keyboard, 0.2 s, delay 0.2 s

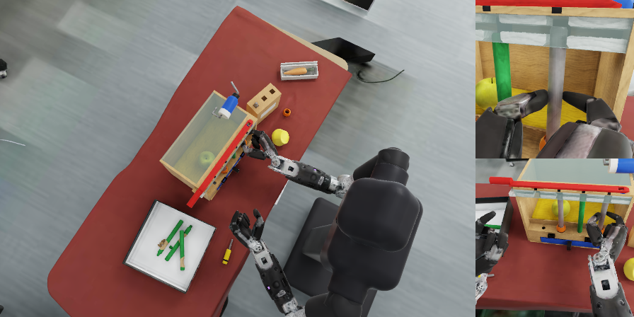R 17 1262 380, -93 -1 36, 36 -6 93, 15, tips 19 19 140, 20 60 144, 4 36 87, -12 31 84, -31 30 83. L 27 1164 99, 7 -77 64, -98 -16 -8, 48, tips 13 9 141, 13 80 147, 15 37 84, 30 31 80, 47 27 75. Camera 1409, 0 97 23, 100 0 0

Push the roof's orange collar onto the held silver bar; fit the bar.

R> f7 x15 L> z8
